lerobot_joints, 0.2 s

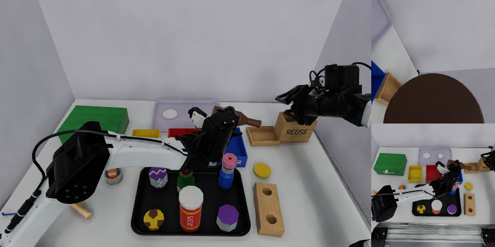R joints 6 82 64 -17 -18 54, 420 -299 244, 74 39 -54, 24 60 76, 53. L joints -64 136 107 19 -43 -88, 396 -125 217, 93 -35 -12, 5 -20 98, 48. Camera -169 5 677, 75 0 -66, 1 -100 1
{"right_j1.pos": 6.5, "right_j2.pos": 81.8, "right_j3.pos": 64.4, "right_j4.pos": -17.3, "right_j5.pos": -17.6, "right_j6.pos": 53.5, "right_grip.pos": 56, "left_j1.pos": -63.9, "left_j2.pos": 135.6, "left_j3.pos": 106.6, "left_j4.pos": 18.8, "left_j5.pos": -42.6, "left_j6.pos": -88.2, "left_grip.pos": 51}

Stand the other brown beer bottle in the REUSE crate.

{"right_j1.pos": 15.7, "right_j2.pos": 74.6, "right_j3.pos": 54.3, "right_j4.pos": 0.4, "right_j5.pos": -17.8, "right_j6.pos": 80.5, "right_grip.pos": 57, "left_j1.pos": -60.9, "left_j2.pos": 137.6, "left_j3.pos": 102.5, "left_j4.pos": 36.3, "left_j5.pos": -38.5, "left_j6.pos": -94.4, "left_grip.pos": 2}
